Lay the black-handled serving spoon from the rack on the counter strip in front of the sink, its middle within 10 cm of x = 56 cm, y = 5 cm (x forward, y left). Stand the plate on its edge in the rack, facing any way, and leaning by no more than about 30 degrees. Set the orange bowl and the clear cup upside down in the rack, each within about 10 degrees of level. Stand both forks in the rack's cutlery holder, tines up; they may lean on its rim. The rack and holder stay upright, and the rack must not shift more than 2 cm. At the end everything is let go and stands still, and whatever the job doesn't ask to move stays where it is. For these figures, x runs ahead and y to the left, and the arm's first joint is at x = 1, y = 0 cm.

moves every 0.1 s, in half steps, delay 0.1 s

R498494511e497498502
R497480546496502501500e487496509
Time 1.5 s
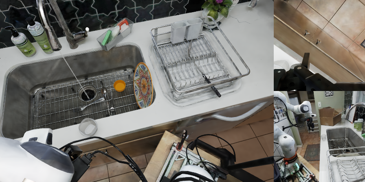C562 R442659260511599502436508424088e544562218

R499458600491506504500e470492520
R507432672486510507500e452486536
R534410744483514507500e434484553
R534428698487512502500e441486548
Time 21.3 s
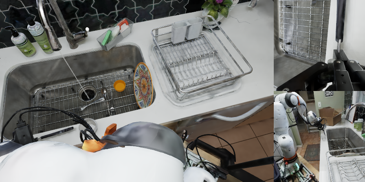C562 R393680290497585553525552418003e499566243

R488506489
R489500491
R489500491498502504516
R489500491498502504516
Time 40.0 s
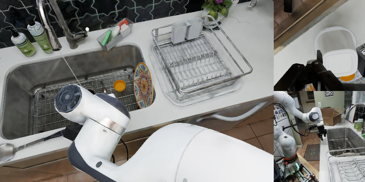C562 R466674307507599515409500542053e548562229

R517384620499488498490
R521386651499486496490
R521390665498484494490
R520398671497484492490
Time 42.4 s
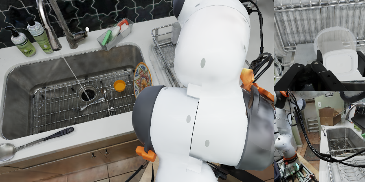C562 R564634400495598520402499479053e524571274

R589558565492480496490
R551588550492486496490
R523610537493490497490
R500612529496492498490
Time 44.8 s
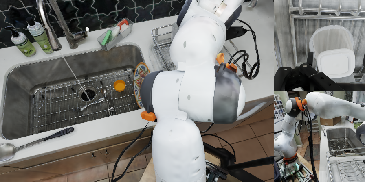C562 R579671409496599516405501469077e526587293

R498494501
R497496499
hold
R500476493
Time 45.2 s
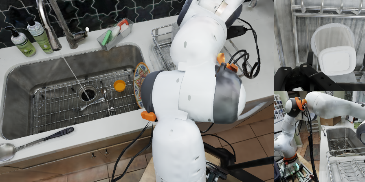C562 R579670410496598517405501469077e526587293

R502454489
R502422482
R506398474
R499382467
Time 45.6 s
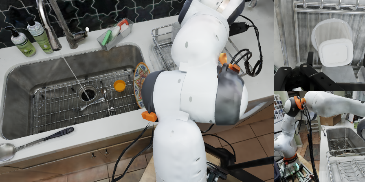C562 R579664410495598518405501468077e527586292

R491374462
R476374458496506501500
R462374456494506499500
R459390458494506499500
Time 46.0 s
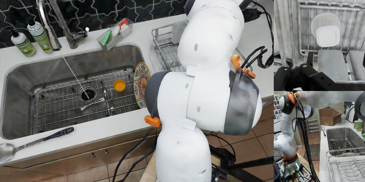C562 R578645407494598518406500467077e528581287

R458406461496506498500
R468432468495506496500
R478454471493506497500
R487478477493506497500
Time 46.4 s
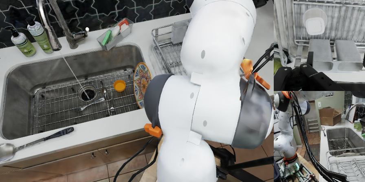C562 R572630403493598519406500466077e528576281

R496494483493506497500
R500504486495506496500
R501506487494506495500
R501506487495506496500
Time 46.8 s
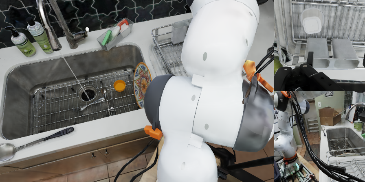C562 R571628402493598519406500466077e528575280

R499504488495506496500
R498506489495506496500
R499506491
R498506494
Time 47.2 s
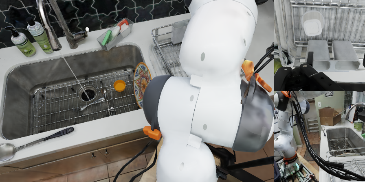C562 R571628401495598517405501468077e527575280

R501504497
hold
hold
hold
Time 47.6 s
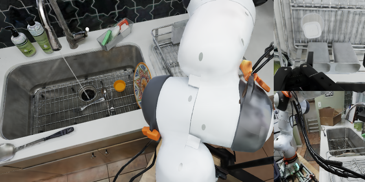C562 R571629401496599516405501469077e527575280

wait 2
R488502501499500503500e501498497
R460514498497502507500e497494492
R416532495492504510500e493488483
R362550486487508513500e487480470
R310562471484508516500e482472456
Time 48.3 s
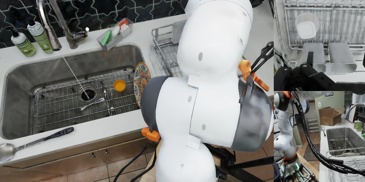C562 R566631401494599514404498471077e526575279

R267566451481510515500e478464440
R236566427481508511500e478458425
R310542439487506506500e486464437
R301538418489504502500e490462429
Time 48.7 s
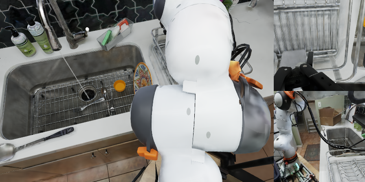C562 R532642395488599502404489476077e522572274

R294536394490504500500e493460420
R267540362489502495500e494458407
R325528390494502495500e497466425
R332526375498500489500e499468421
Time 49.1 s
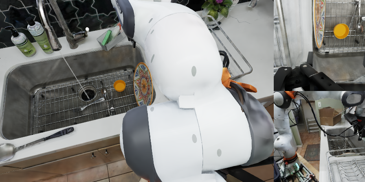C562 R499648381490599494403488477077e519567266

R351524367501500487500e505472419
R353528353503498486500e505472416
R364526355505498487500e509476418
R395520376508498487500e512480429
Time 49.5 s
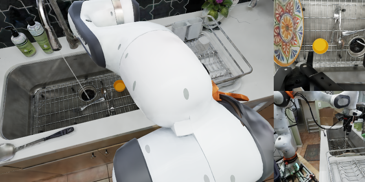C562 R473652361497600491403495476077e517564256

R439514415509500492500e513486448
R478506457508500497500e512490465
R503504486
R512502504
